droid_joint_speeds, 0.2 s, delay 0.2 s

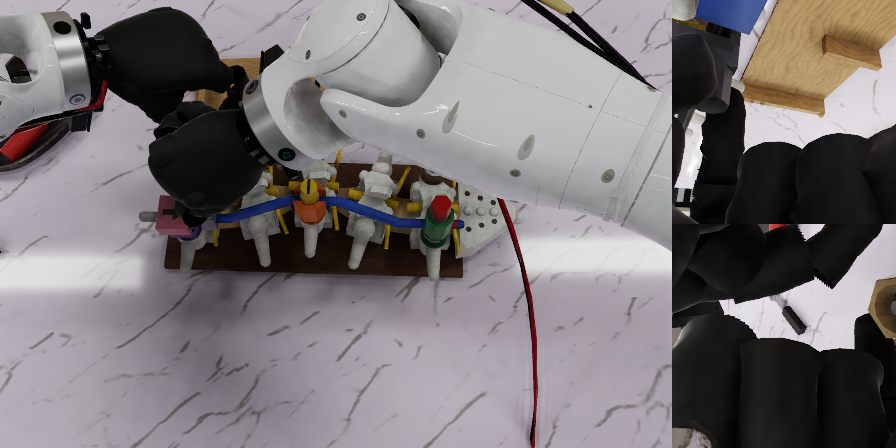R joints -28 -76 6 -73 -123 -30 -41, 432 140 136, 41 19 -89, 39 -92 -1, 31, tips -19 -121 209, -10 -158 202, -24 -125 103, -9 -127 94, 10 -120 89. L joints 49 -44 -34 -77 41 -38 -7, 481 130 128, -36 -38 -85, 76 -65 -4, 9, tips 7 151 189, 4 160 183, -15 136 94, 0 135 82, 16 127 79. Camera 151 -2 700, 35 2 -93, 0 -100 -2

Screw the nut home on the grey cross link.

[0.00, 0.01, 0.00, -0.02, 0.01, -0.02, 0.03, 0.63, 0.000, 0.000, 0.000, 0.000, 0.000, 0.000, 0.000, 0.000, 0.000, 0.000, 0.000, 0.000, 0.000, 0.000, 0.000, 0.00, 0.00, 0.00, 0.00, 0.00, 0.00, 0.00, 1.00, 0.000, 0.000, 0.000, 0.000, 0.000, 0.000, 0.000, 0.000, 0.000, 0.000, 0.000, 0.000, 0.000, 0.000, 0.000]
